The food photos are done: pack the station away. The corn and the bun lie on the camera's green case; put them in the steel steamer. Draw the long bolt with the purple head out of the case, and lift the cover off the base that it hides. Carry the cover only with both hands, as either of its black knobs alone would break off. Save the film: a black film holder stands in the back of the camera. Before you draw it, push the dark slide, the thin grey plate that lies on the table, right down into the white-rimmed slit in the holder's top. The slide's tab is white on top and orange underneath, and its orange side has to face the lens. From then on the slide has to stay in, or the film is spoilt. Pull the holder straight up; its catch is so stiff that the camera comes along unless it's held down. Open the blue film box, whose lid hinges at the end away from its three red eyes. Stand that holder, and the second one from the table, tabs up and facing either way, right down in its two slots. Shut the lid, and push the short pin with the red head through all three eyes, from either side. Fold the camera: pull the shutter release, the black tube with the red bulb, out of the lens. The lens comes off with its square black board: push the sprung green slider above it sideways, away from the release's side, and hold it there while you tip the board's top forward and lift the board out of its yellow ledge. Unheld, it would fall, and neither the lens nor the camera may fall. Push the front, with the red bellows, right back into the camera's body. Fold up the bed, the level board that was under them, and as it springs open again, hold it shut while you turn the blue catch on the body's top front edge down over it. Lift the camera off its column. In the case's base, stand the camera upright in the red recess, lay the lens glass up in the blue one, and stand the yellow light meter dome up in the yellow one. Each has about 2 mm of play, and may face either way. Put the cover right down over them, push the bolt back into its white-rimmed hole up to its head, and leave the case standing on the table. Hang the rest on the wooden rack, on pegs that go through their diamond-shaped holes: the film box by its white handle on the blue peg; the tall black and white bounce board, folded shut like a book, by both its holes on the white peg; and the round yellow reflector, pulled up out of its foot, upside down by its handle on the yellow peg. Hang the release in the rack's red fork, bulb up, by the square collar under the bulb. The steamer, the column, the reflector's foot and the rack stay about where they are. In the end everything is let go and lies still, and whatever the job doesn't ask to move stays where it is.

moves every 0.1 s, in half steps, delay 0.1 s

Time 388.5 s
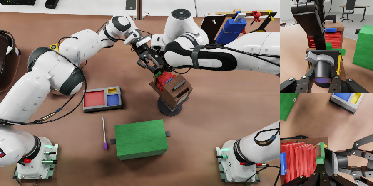C565 R530716378492599494440500580000e613606299 L525724384555537425419500441035e420660345

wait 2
R508500506 L487488522
R516500512 L469474543
R522494515500498500500 L456454557506500502490
R526486515 L444438562510500502490
R520486509 L455448545510502502490
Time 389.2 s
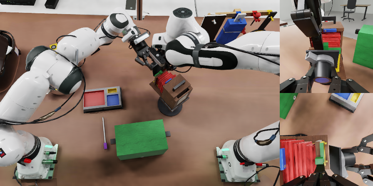C565 R532716380492599494440500580000e614606299 L522721388556538427420502440035e419658345

R518464501 L459440521522502505490
R522444495 L460434499534502509490
R526426491 L453432481546502513490
R528418489 L451426469552500515490
R526440491 L439436458554500516490
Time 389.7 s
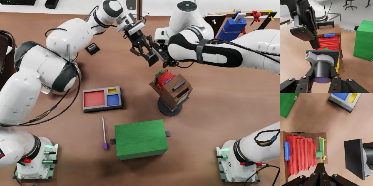C565 R534709381491599495439499579000e615606297 L516708394556551435421512440035e416645340

R520466491 L431450450554500514490
R518490491 L420470444552502515490
R514502494 L414484440550502515490
R514504494 L408494437550504517490e381384395
R514504494 L406494437552504517490e363398408
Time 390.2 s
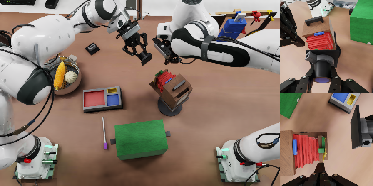C565 R535702381491599495439498579000e617605293 L506698386551575458419525446035e406619318

R512504496 L406490437552506517490
R508502498 L410484437550506515490
L437480454536502509490
L439478460536502509490
L435482468542502513490
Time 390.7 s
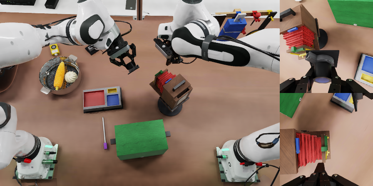C565 R537703380492599494439500580000e617605294 L490700374541589479414530458035e384605305

L456480483534500511490
L457476477538500509490
L449480479544500513490
L443490478550500517490
L439494476552502515490
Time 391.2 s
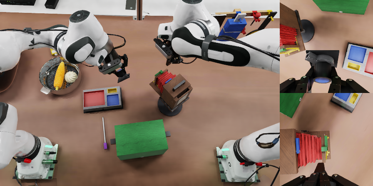C565 R537703380492599494439500580000e617605294 L478704366530595498409528469035e367602300

L444508484552502515490
L450522493550500515490
L464518507540498509490
L480530517534498507490
L491538526532498507490
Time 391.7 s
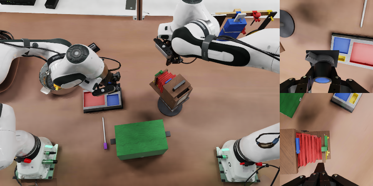C565 R537703380492599494439500580000e617605294 L467713357518596521405522480035e357602294

L497550532532498507490
L509534534526496505490
L517544536524498505490
L521552539526498507490
L521566539528498507490
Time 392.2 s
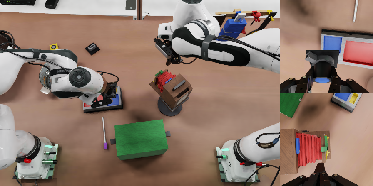C565 R537703380492599494439500580000e617605294 L461725355512594533403518484035e361601292

L525550535522498505490
L529556533520498503490
L529554535520498503490
L531554537520498501490
L533550535518500501490
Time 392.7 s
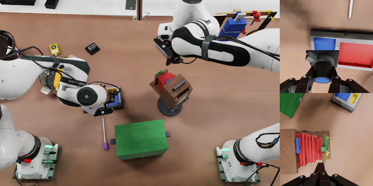C565 R537703380492599494439500580000e617605294 L458738354505590543402512487035e372602295

L539532537514500498490
L545524541512498496490
L549516545510498494490
L549512547510498494490
L549512545510500494490
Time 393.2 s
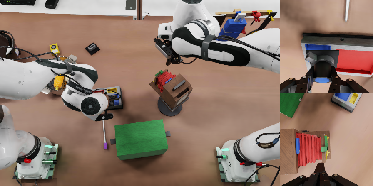C565 R537703380492599494439500580000e617605294 L456747353502589546401509487035e380603298

L549510543508500492490
L549510541508498492490
L549510543508498492490
L549510543508498492490
L549506543508500492490
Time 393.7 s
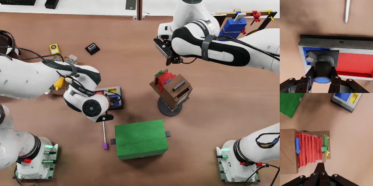C565 R537703380492599494439500580000e617605294 L456751353502588547401508487035e383604299

L549500543508500492490
L549496543508498492490
L549492543508498492490
L549492543508498492490
L547492541508498492490
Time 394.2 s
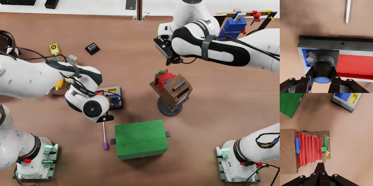C565 R537703380492599494439500580000e617605294 L457752354502588547401509488035e385604300

L545494537506500494490
L537494527504500494490
L528494517
L516494508
L506492502
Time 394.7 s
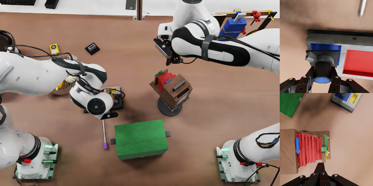C565 R537703380492599494439500580000e617605294 L462752358504587549402512487035e389606302

L498492498
L496492498
L494494498
L494494498
L494494498
L494494498
L494494498
L494494498
L494494498
L494494498
L494496498
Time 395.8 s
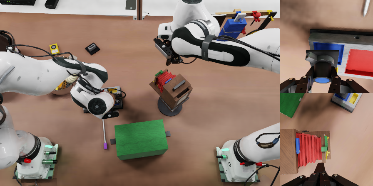C565 R537703380492599494439500580000e617605294 L463752359505587550402512487035e389606303

L494498498
hold
hold
hold
hold
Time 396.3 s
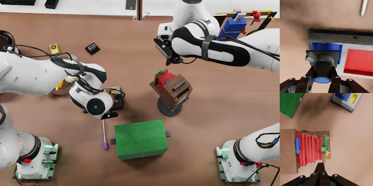C565 R536703380492599494439500580000e617605294 L462751358505587550402513487035e388605302

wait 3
L502506500504500502490
L502510500508498502490
L502516500508498502490
L502522500506496502490
L504528498
L504532498
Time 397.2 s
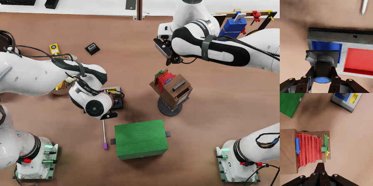C565 R536703380492599494439500580000e617605293 L462751359506585552402514488035e388606302

L506538496
L510542496
L512536498
L514528500
L518522503
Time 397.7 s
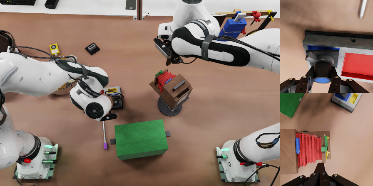C565 R536703380492599494439500580000e617605293 L460755358505585552402513487035e390606303

L520516505
L520516505
L518516503
L510518508
L502516510
